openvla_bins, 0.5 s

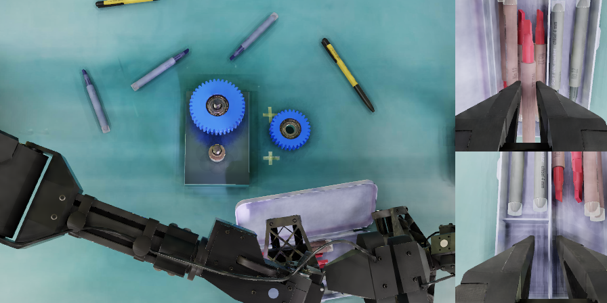R 192 176 772, -68 27 68, -18 -96 20, 16. L 93 166 729, 15 10 98, 15 98 -12, 10. Camera 804, 2 -21 -98

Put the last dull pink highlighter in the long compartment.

128 128 128 128 128 128 64 128 131 139 128 128 128 0
